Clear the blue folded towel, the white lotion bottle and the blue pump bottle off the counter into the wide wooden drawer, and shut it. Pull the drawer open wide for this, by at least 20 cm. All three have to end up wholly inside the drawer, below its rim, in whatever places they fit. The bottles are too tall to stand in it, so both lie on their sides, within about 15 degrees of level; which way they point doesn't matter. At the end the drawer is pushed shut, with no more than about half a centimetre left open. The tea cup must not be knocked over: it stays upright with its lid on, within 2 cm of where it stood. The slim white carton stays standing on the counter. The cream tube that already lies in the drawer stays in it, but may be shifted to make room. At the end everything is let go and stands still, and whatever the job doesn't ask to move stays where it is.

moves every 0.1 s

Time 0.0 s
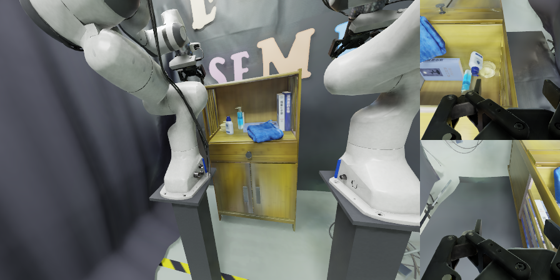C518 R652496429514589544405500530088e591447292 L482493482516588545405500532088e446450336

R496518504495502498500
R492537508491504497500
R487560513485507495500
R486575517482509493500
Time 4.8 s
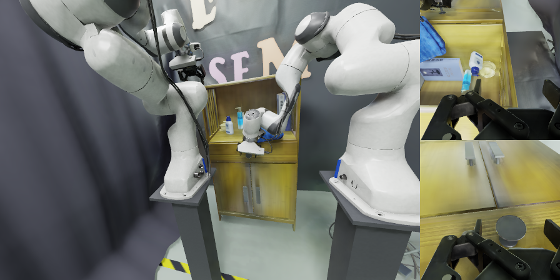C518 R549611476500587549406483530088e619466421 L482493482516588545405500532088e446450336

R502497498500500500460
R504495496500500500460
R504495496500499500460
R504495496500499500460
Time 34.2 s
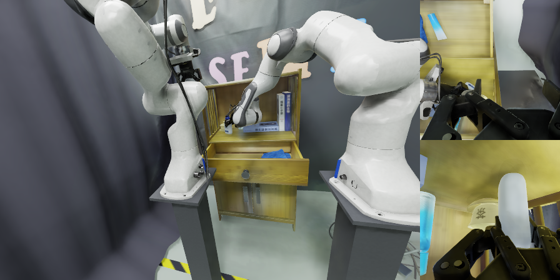C518 R526569536459560569412494453039e590469419 L474498483504599514405500531088e451433355

R471475444481512507490
R466477431476515508490
R465479423473517508490
R470486423472518507490
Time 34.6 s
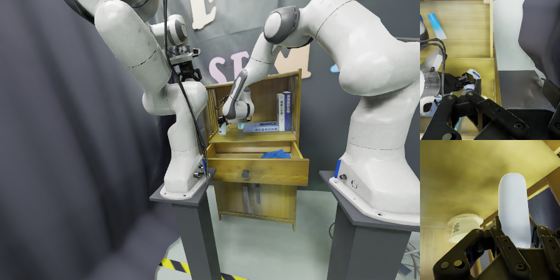C518 R513565518462571559408477469038e582456409 L474498483504599514405500531088e451433355

R475492426471518507490
R485502438473517506490
R492511449474516505490
R499523459473516503490
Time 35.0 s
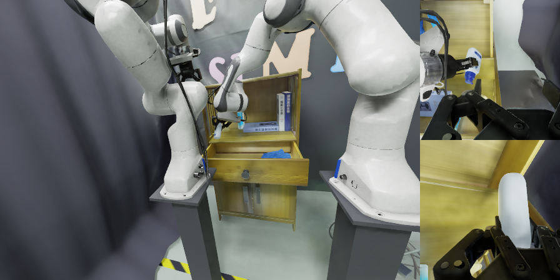C518 R506566498465584542407465492038e576447397 L474498483504599514405500531088e451433355

R500531463471516502490
R498535465470517500490e486506496
R493535467470518500490e483511499
R488533471470519499490
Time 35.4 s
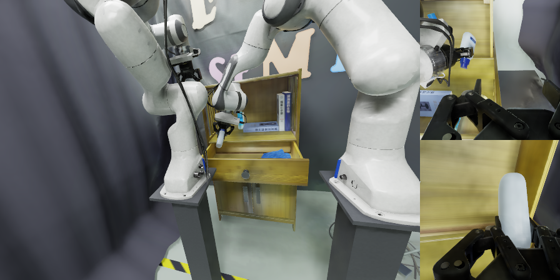C518 R508576486471593522407467515038e575447396 L474498483504599514405500531088e451433355

R483534473471519498490
R484536477470519497490
R486537479470518496490
R487536481470518496490
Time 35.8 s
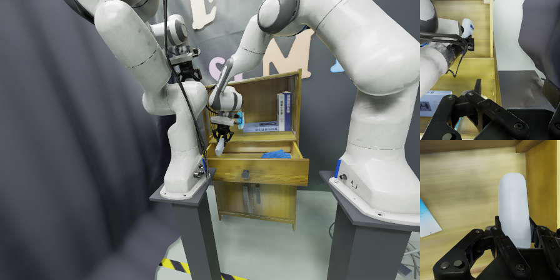C518 R507587473477597494412482544038e571452398 L474498483504599514405500531088e451433355

R488535482469517496490
R488534482469517496490
R489533482468516496490
R489535483469516496490
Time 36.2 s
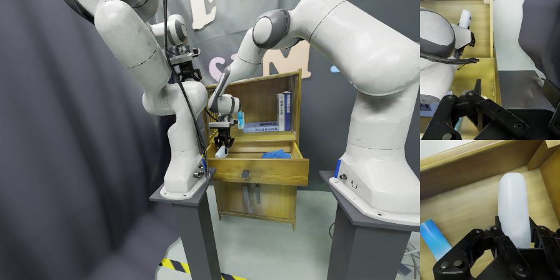C518 R508596464480592467420504560038e569461404 L474498483504599514405500531088e451433355

R488536484469515496490
R486538487474513497490
R485539490478511499490
R484534496484508500490
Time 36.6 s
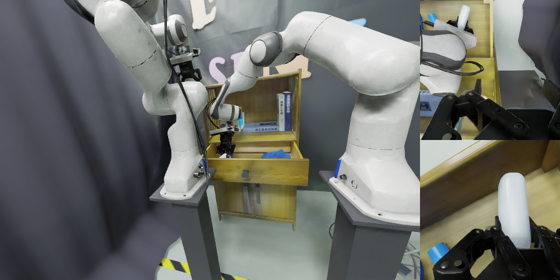C518 R509606458480583448429524566038e568473411 L474498483504599514405500531088e451433355

R483529500489505501490
R483517503493504502490
R483508504495503503490
R484502504497502503490
